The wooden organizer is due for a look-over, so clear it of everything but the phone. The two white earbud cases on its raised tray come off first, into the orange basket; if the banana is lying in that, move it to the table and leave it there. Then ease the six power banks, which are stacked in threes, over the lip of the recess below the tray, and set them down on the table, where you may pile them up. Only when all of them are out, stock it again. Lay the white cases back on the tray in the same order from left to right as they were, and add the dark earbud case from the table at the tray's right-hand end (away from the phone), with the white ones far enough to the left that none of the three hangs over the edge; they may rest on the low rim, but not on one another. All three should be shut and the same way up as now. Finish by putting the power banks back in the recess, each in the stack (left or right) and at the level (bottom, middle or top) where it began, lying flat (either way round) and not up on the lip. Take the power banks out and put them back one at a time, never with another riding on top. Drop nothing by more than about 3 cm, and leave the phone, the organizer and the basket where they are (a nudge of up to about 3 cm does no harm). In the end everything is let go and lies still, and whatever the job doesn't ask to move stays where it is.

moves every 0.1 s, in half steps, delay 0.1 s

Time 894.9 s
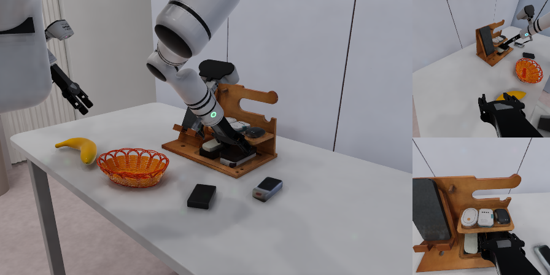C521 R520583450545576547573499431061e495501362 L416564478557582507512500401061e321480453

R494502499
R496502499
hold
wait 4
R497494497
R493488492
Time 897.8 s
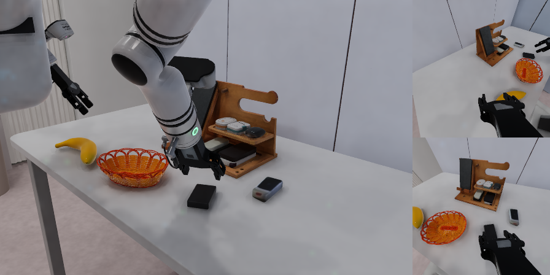C521 R498575399518579559595501470061e502482308 L416564478557582507512500401061e321480453

R494500470498492498500
R497500475498492498500e487488477
R494500478500494500500
R498500481500498502500
R499502484498496500500
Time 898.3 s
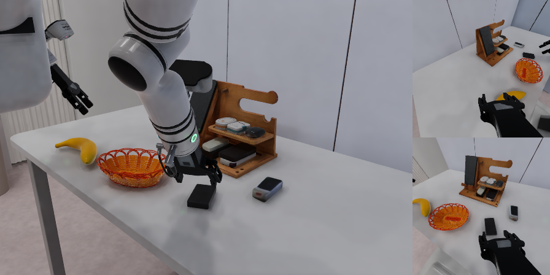C521 R495575392514579559597501476061e499478302 L416564478557582507512500401061e321480453

R501500486
R499500485498496500500
R499500487
R500500490500496498500
R502500492
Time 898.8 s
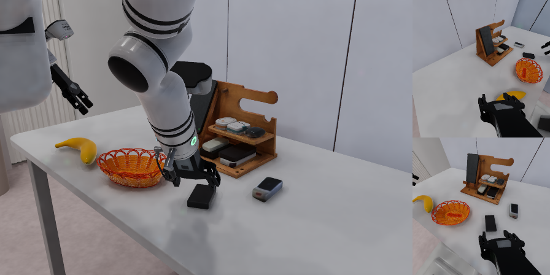C521 R494575389512580559598501480061e499476300 L416564478557582507512500401061e321480453

R503498497
R504498499
R504498501
R504498501
R504498501
R504498501
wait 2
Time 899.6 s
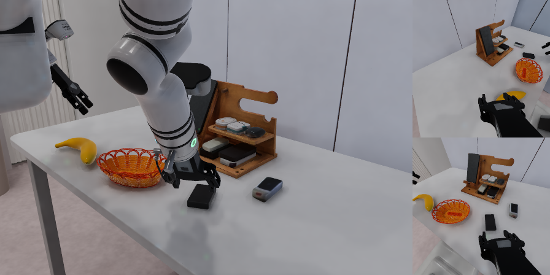C521 R495575389512580559598500480061e498476299 L416564478557582507512500401061e321480453

hold
R503518515
R506538530
R498528526500502502500
R495522525
R497528522
R497528522
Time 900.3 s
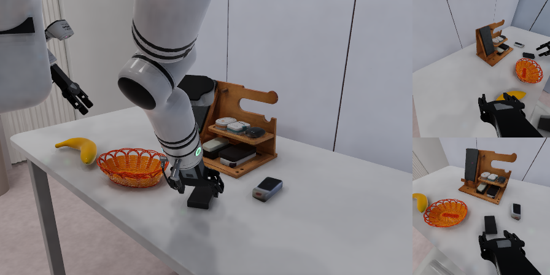C521 R497582394513580558598499479061e499482304 L416564478557582507512500401061e321480453

R494520519
R495516515
R494516511
R494514511
R494512511
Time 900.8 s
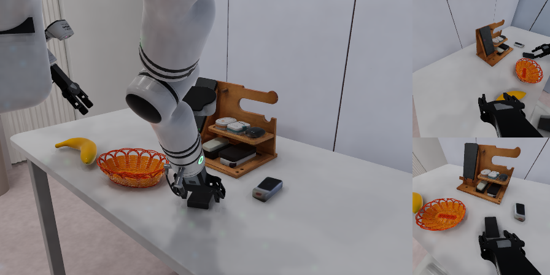C521 R497586397513580559598499479061e500486308 L416564478557582507512500401061e321480453

R494512509
R495508505
R495508505
R494510507e492512500
R495506505502500502470
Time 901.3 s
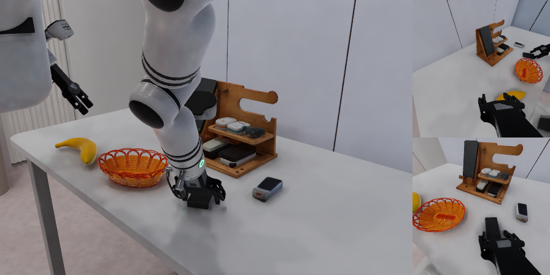C521 R498588399513580559598499479061e499488309 L416564478557582507512500401061e321480453

R493502503501502504470
R494502499500502502481
R496502499500502500487
R494502499500500502487
R494502499500500502487
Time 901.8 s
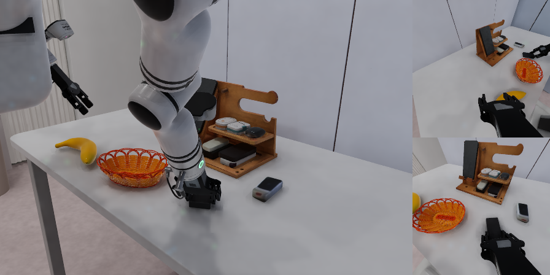C521 R497589400513580559598500479045e498489309 L416564478557582507512500401061e321480453

hold
hold
hold
hold
R499478506
R497456514500504500490
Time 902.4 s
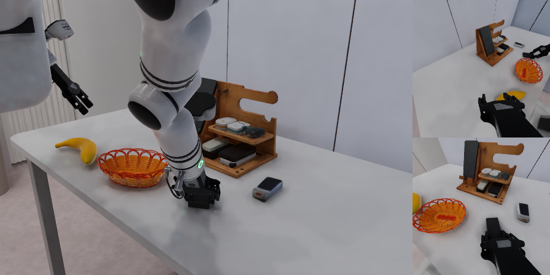C521 R496588399512580559598501479045e499490310 L416564478557582507512500401061e321480453

R505454544500512498490
R503468562500518498490
R495474573502516498490
R490474576504518501490
R492474578504520501490
